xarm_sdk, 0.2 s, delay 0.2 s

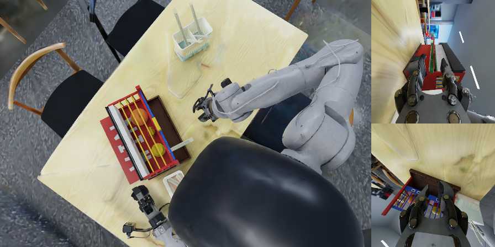R 283 -215 128, 34 12 -93, -92 24 -31, 21. L 299 155 98, 95 -30 -1, 1 0 100, 33. Camera 196 -3 1179, 10 -13 -99, -80 -60 0
right.set_servo_cartesian([282.5, -214.8, 128.4, -161.9, 11.4, -100.9])
right.set_gripper_position(150)
left.set_servo_cartesian([298.9, 155.2, 98.2, 90.4, -0.1, 72.5])
left.set_gripper_position(236)

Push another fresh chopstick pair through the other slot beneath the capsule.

right.set_servo_cartesian([296.6, -265.4, 125.0, -153.5, 2.1, -93.7])
right.set_gripper_position(148)
left.set_servo_cartesian([298.9, 155.2, 98.1, 90.4, -0.1, 72.5])
left.set_gripper_position(230)
